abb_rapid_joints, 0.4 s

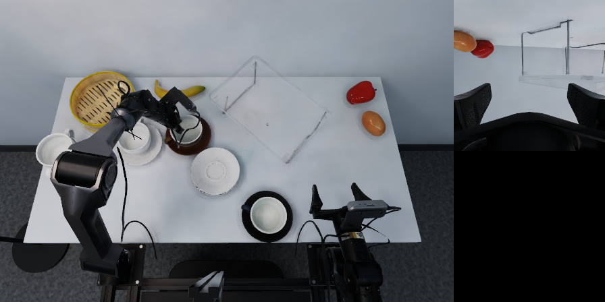R joints 1 1 3 2 19 -5, 180 -291 144, 95 2 -31, -4 100 -4, 100. L joints -10 114 -79 -23 42 52, 433 164 63, 26 -28 -92, 74 68 1, 7. Camera -6 -1 881, 37 0 -93, 0 -100 0
T_ROB_R: MoveAbsJ [1.4,0.9,2.6,2.2,18.9,-4.5], vmax, fine, tool0;
T_ROB_R: g_MoveTo 99.6;
T_ROB_L: MoveAbsJ [-10.5,113.6,-78.7,-22.6,41.9,52.3], vmax, fine, tool0;
T_ROB_L: g_MoveTo 7.0;

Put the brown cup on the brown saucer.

T_ROB_R: g_MoveTo 99.8;
T_ROB_L: MoveAbsJ [-10.5,113.6,-78.7,-22.6,41.9,52.2], vmax, fine, tool0;
T_ROB_L: g_MoveTo 34.4;
